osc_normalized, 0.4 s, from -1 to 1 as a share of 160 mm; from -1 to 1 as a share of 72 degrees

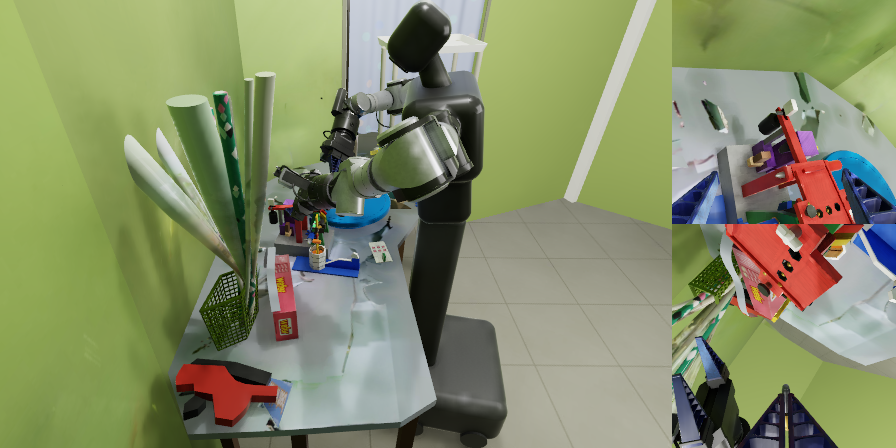R 296 6 282, 10 82 -56, -78 -29 -56, 4. L 379 173 298, 72 -53 -44, -21 -78 59, 82. Camera 58 1124 886, 17 -81 -57, -98 -20 0

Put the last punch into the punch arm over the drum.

[0.279, -0.116, 0.177, 0.112, 0.066, -0.162, 1.00, 0.000, 0.000, 0.000, 0.000, 0.000, 0.000, -0.59]
